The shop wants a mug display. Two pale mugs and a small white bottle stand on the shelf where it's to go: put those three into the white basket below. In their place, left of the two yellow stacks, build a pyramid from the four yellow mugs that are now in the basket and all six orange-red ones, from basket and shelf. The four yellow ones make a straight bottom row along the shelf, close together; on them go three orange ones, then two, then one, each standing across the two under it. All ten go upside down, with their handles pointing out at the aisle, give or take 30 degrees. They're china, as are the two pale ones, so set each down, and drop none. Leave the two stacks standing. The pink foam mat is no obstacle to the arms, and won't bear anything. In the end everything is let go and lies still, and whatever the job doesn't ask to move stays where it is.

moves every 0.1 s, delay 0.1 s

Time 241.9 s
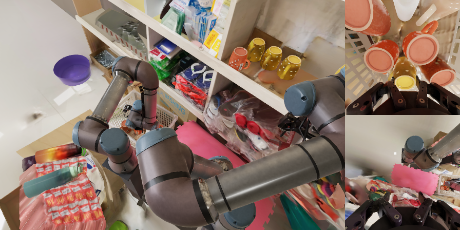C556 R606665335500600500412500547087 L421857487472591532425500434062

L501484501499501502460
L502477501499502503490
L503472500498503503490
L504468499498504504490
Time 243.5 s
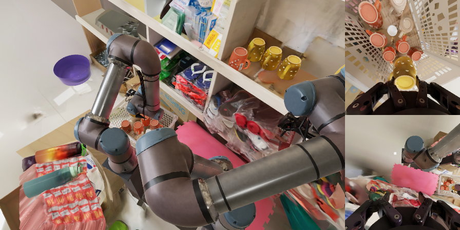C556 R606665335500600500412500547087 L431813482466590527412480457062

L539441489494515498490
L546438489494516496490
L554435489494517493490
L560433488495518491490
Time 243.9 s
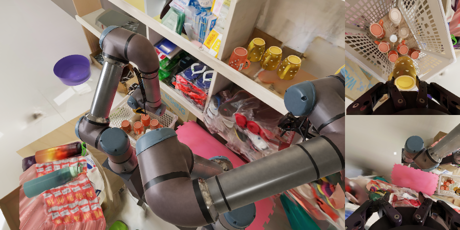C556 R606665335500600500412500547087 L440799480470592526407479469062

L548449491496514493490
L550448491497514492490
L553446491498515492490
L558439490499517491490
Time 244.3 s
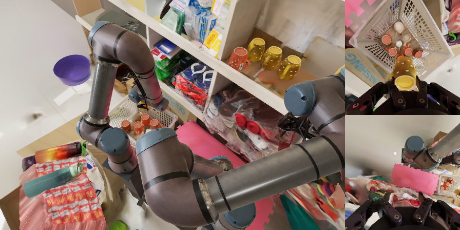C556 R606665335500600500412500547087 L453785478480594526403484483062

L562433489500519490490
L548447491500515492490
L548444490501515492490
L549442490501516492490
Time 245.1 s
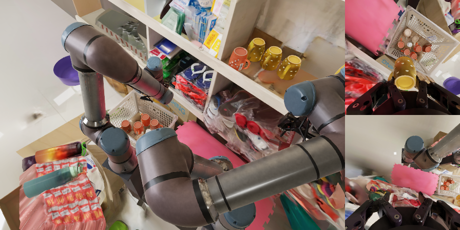C556 R606665335500600500412500547087 L477758473500596529400497508062

L548440486504517493490
L552435483505518492490
L555431480505520492490
L557429476505521492490
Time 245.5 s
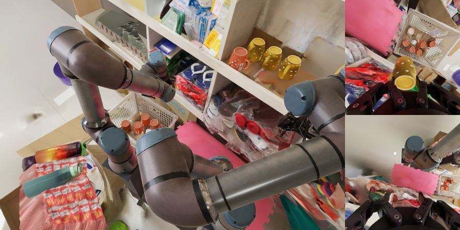C556 R606665335500600500412500547087 L490741470511594532403503524062

L544445481504516494490
L545444479503516493490
L547443476503517493490
L552437472503519492490
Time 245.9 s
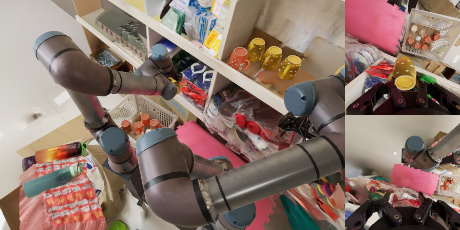C556 R606665335500600500412500547087 L502727465521592533408507539062

L553436470504520492490
L553436468504520492490
L552436467504520492490
L552436465503520492490
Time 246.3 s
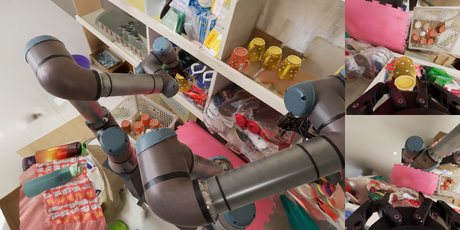C556 R606665335500600500412500547087 L515712458532589531416512553062

L554434463503521492490
L542449471503516494490
L544448470503517493490
L546446468503517493490
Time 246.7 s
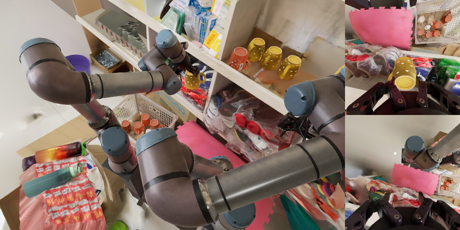C556 R606665335500600500412500547087 L525699451541587528425515565062

L552440465504519492490
L557435463504521492490
L545449471504516494490
L547448471504517494490
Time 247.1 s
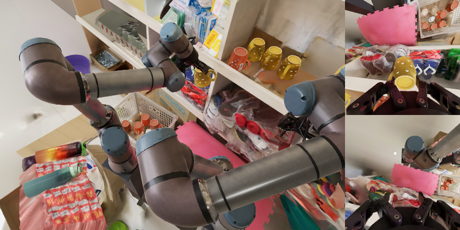C556 R606665335500600500412500547087 L538684442551583523438517577062

L548449473505516493490
L553446472505517493490
L554448474506516493490
L554450476506515493490
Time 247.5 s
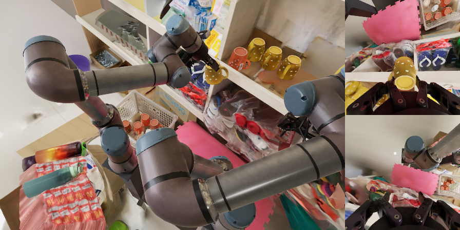C556 R606665335500600500412500547087 L548673437557580519449517584062

L557450479507514492490
L561448480508514491490
L567445483510513489490
L572442486511513488490
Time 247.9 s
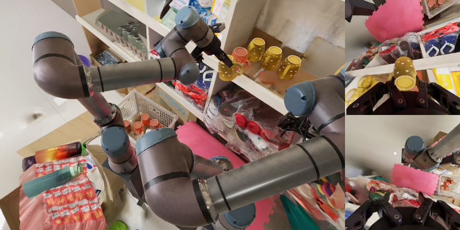C556 R606665335500600500412500547087 L563660431565574515462514592062

L557455490509509490490
L552459494508507490490
L549463496508506491490
L537472498506504493490
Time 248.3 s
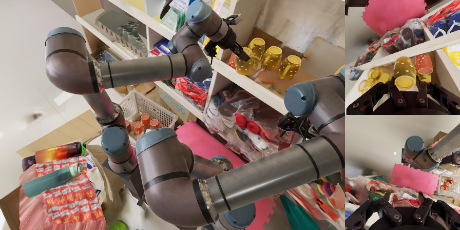C556 R606665335500600500412500547087 L578648428573567515472510595062

L526480499504503495490
L516488500503501497490
L509494500
L505497500
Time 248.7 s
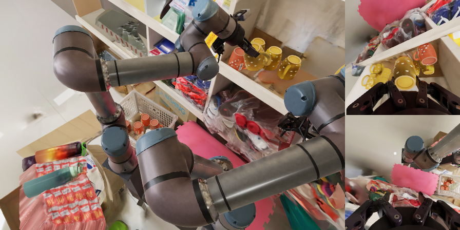C556 R606665335500600500412500547087 L585643428576563515475507596062

L503498500
L502499500
hold
hold
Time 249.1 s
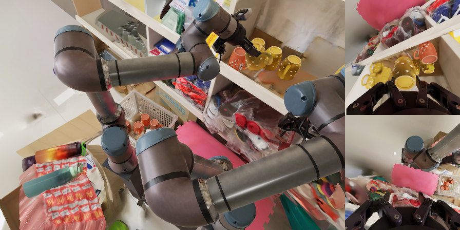C556 R606665335500600500412500547087 L586642428576563516474506596062

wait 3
L503503501500501502490
L513512502500503507490
L527526504501506514490
L539541506501510522490
L548554507501514528490
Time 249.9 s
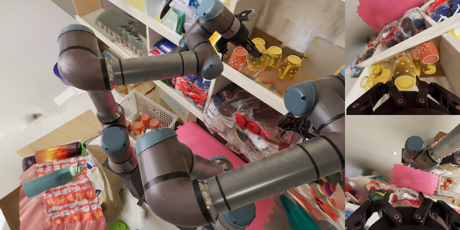C556 R606665335500600500412500547087 L589645428573566515476505597062

L550563506500516532490
L547566505500517532490
L539562503499516529490
L528549502499513523490
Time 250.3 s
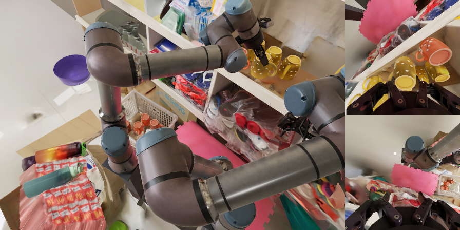C556 R606665335500600500412500547087 L599657430559581508486500599061

L518534500499509515490
L510520500499505509490
L505511499499503505490
L502506499
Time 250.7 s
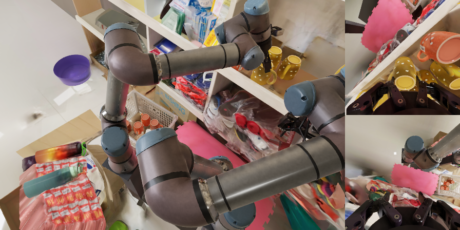C556 R606665335500600500412500547087 L606668431544590502496500600061

L501503499
hold
hold
hold
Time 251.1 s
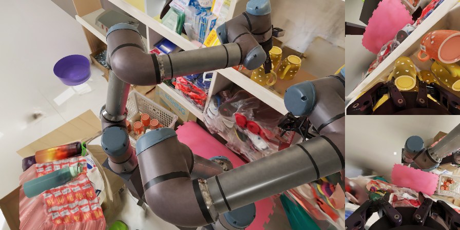C556 R606665335500600500412500547087 L606669430542591501497500600061

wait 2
L500500501
L500501501
hold
L500502501
L500502500
L500503500
L500503500
L500503500
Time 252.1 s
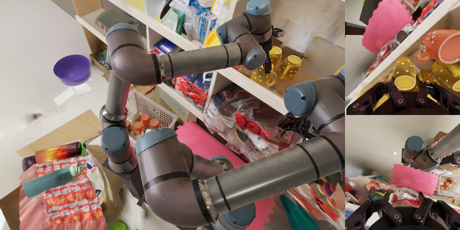C556 R606665335500600500412500547087 L606669430542591501497500600061

L500503500
L500503500
L500500500
hold
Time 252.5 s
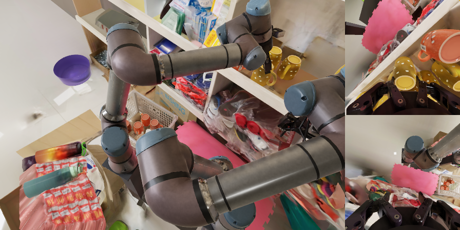C556 R606665335500600500412500547087 L607669430542591501497500600061

L499499500
hold
L500499500500500500527
L500499500500500500527
L500499500500500500527
L500500500500500500527
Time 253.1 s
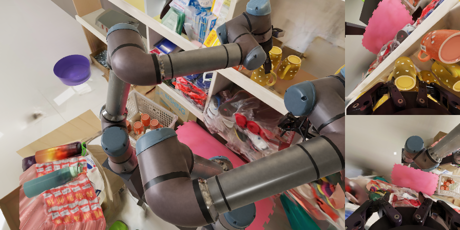C556 R606665335500600500412500547087 L606669430542591501497500600062

L500500500500500500526
L500501500500500500508
hold
hold
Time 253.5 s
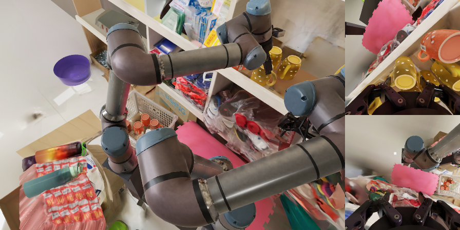C556 R606665335500600500412500547087 L607669430542591501497500600088

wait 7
L501497501500494499500
L501495501500488498500
L502493502500482498500
L502490502500477497500
L502489503501474496500
L502490503501472496500
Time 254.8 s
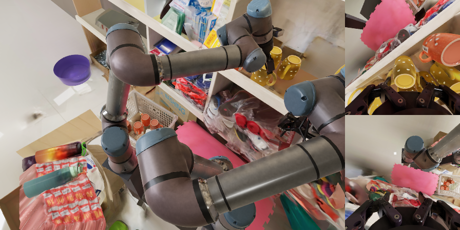C556 R606665335500600500412500547087 L607669431543590505487501599088

L502491503501471496500
L501492503501470496500
L500493503501470496500
L500494503501470496500
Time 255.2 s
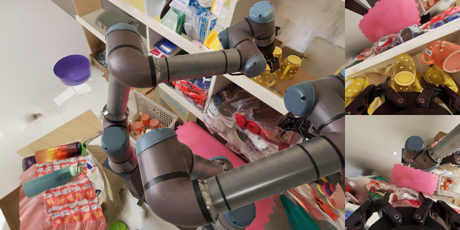C556 R606665335500600500412500547087 L608667432543589516464501593088

L499496503502470495500
L499497503502470495500
L498499503503470495500
L498500503504469495500
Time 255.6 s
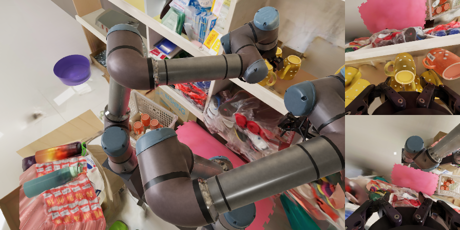C556 R606665335500600500412500547087 L608666433540587529439501579088

L497501502504471496500
L497502502505473496500
L497502501505477497500
L497504501505480497500
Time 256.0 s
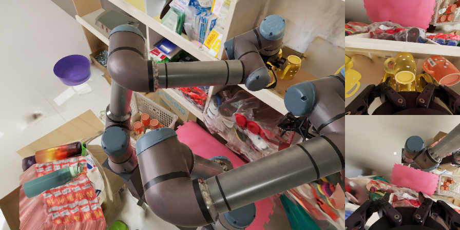C556 R606665335500600500412500547087 L607666433534584541422501562088

L498504500504483498500
L498504500504486498500
L498504500504487498500
L498504500504489498500
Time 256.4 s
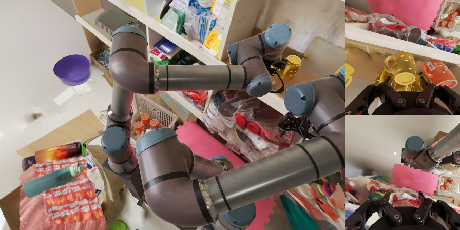C556 R606665335500600500412500547087 L606667433530582548414501551088

L498504499504490499500
L499504499504490499500
L499504499504491499500
L499504499504491499500
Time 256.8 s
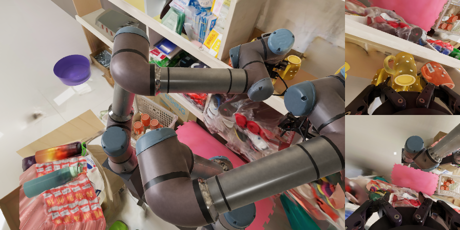C556 R606665335500600500412500547087 L606668433526580554409501542088

L499504499504491499500
L499504498504491499500
L499504498504492499500
L499502499503495499500
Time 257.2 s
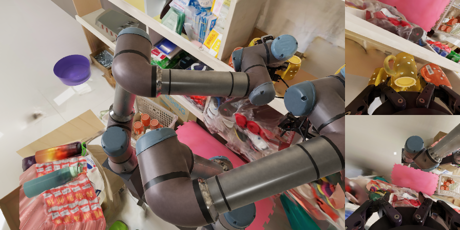C556 R606665335500600500412500547087 L606669433523578558407500536088

L499501499502497499500
hold
hold
hold
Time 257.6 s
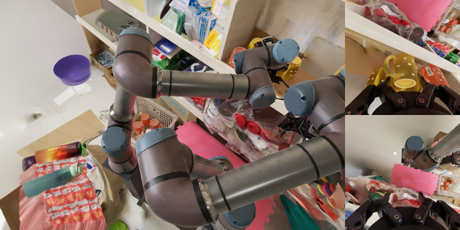C556 R606665335500600500412500547087 L606669433521577561405500532088

hold
hold
hold
L500499500500500500460
L500499500500500500460
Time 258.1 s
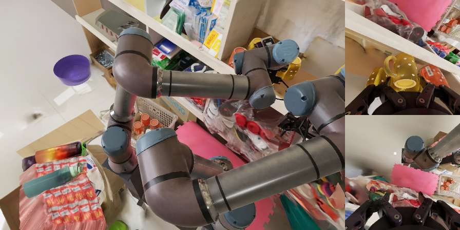C556 R606665335500600500412500547087 L605669433521576561405500532088

L500500500500500500460
hold
L500500500500500500460
L500500500500500500460
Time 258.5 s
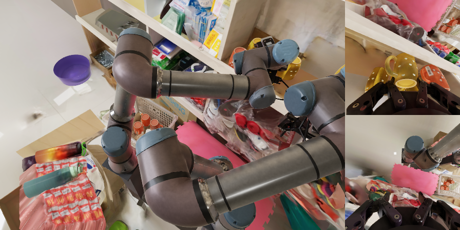C556 R606665335500600500412500547087 L606669433521576561405500532061

L503494498498504501460
L505488495496509501460
L509485492494514501490
L511483489492518500490
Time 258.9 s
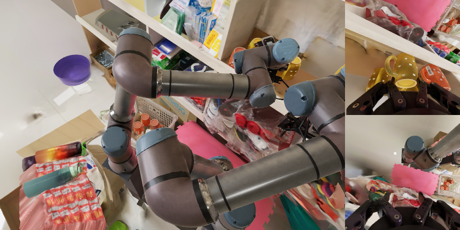C556 R606665335500600500412500547087 L606668432522577559406500534061

L514482487491521499490
L515483486491523498490
L517483484492525497490
L519483483492527496490
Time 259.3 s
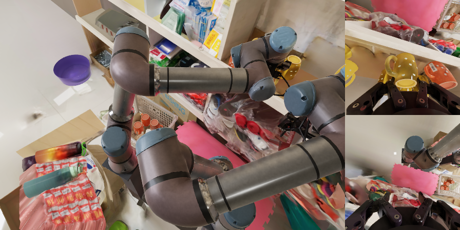C556 R606665335500600500412500547087 L609665429531581549413503549061

L521481481493528494490
L522480480493530493490
L523478479494531492490
L523477478495531491490
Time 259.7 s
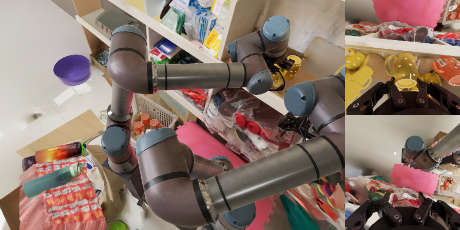C556 R606665335500600500412500547087 L614661425544583535427510567061

L523476478496531490490
L523475478496531489490
L523475478497531488490
L523476478497531487490
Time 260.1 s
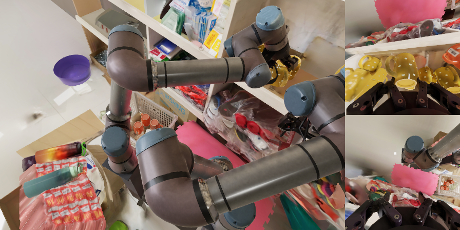C556 R606665335500600500412500547087 L619656419557580518448518583061

L522477478498530487490
L522477478498530486490
L520477478498529485490
L520478479498529484490
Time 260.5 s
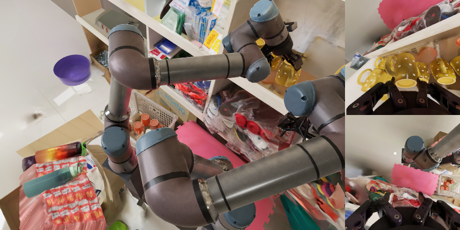C556 R606665335500600500412500547087 L625650414568574501473524593061

L518480480497528484490
L517481482497528484490
L512487487497521488490
L508491492498514491490
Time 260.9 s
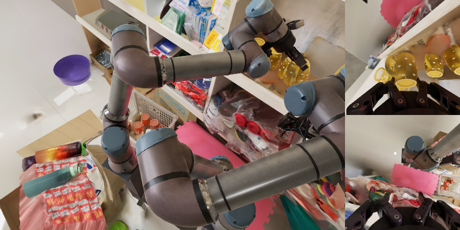C556 R606665335500600500412500547087 L629645409575564482499528596061

L505495496499508495490
L503498498499504497490
L502499499
hold
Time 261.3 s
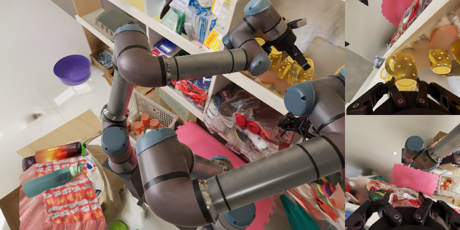C556 R606665335500600500412500547087 L630643407576560474509530595061

hold
hold
hold
hold
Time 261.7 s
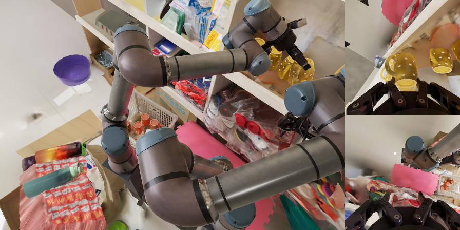C556 R606665335500600500412500547087 L631643407576559473510530595061

hold
L507505504503500501490
L525517514508500504490
L548536526515502507490
L568555536521504511490
L577570543526506513490
L574575542526507514490
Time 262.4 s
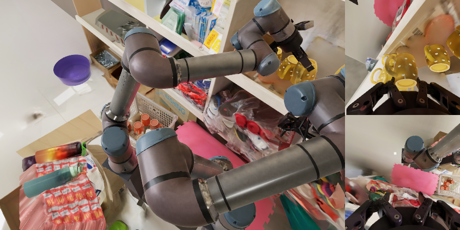C556 R606665335500600500412500547087 L641650413573565479510520597061

L559565534522506512490
L539547523515505509490
L523529513509503505490
L511516507505502503490
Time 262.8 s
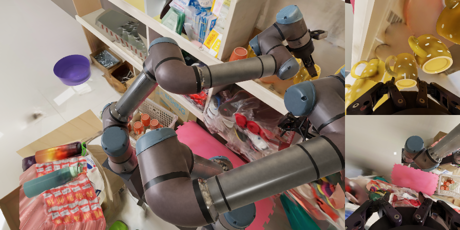C556 R606665335500600500412500547087 L656666422565575489513503599061

L505508503
L502504501
L501503500
hold
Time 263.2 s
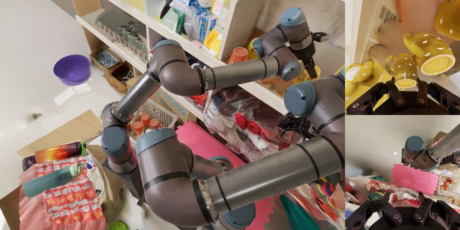C556 R606665335500600500412500547087 L657668424564577490515500599061

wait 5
L500501500
hold
L500501500
L500500500
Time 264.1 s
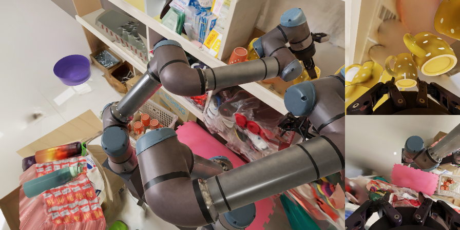C556 R606665335500600500412500547087 L658669423563577491515500599061

hold
L499499500
hold
L499499500500500500527
L499499500500500500527
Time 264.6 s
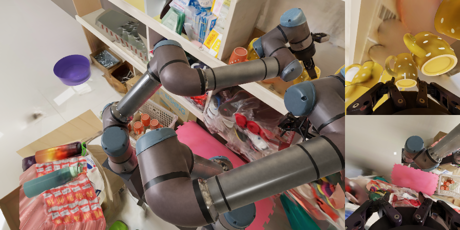C556 R606665335500600500412500547087 L658669423564577491515500599061

L499499500500500500527
L500499500500500500527
L495491503499497499526
L490483505497495498508
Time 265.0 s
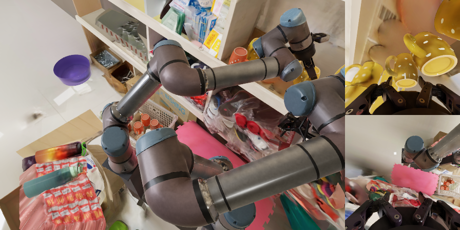C556 R606665335500600500412500547087 L658669423563577490515500599081

L480474509495488497500
L473466513493483496500
L467463515492478495500
L463463516492474495500
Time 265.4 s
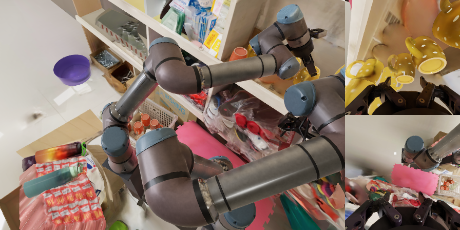C556 R606665335500600500412500547087 L654664425566575493507504600088

L462465515493472495500
L461468515494471495500
L462470513496470495500
L463472513498470496500
